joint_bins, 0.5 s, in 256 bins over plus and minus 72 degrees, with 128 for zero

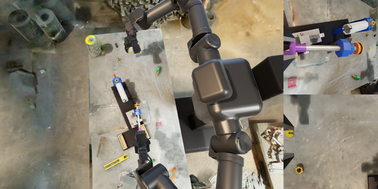R joints 66 -89 -44 -99 4 -4 58, 358 -496 121, 10 4 -99, 97 21 10, 39. L joints 61 116 41 -122 60 12 -31, 360 115 208, 0 -70 -72, -100 0 0, 22. Camera 364 209 1220, -4 -31 -95, -99 12 0

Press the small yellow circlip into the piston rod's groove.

140 109 136 158 115 115 117 94 128 128 128 128 128 128 128 0
